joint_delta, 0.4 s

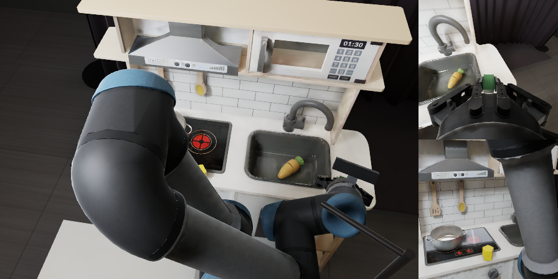R joints -263 -111 156 -159 -48 -56, 333 -254 62, 70 -22 -68, -30 -95 1, 25. Camera -202 2 856, 61 10 -78, 17 -99 0

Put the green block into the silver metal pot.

R784399518464362727475
